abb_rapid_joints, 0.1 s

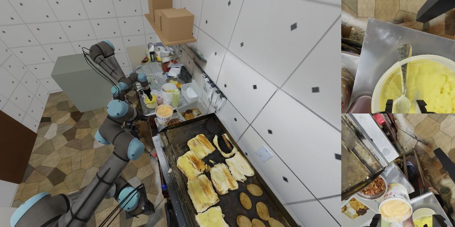R joints 126 -120 102 -99 -79 -19, 187 -146 550, 26 42 -87, -85 53 0, 65. L joints 37 -111 139 -121 -83 -66, 321 365 201, 14 4 -99, -24 97 0, 32. Camera 203 -687 1232, 20 59 -78, 95 -32 0
T_ROB_R: MoveAbsJ [126.4,-120.5,101.8,-99.2,-79.4,-18.7], vmax, fine, tool0;
T_ROB_R: g_MoveTo 65.3;
T_ROB_L: MoveAbsJ [37.3,-111.1,138.6,-120.9,-82.6,-66.0], vmax, fine, tool0;
T_ROB_L: g_MoveTo 32.0;

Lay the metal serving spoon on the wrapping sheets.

T_ROB_L: MoveAbsJ [37.4,-110.5,141.2,-125.2,-83.2,-66.1], vmax, fine, tool0;
T_ROB_L: g_MoveTo 26.6;
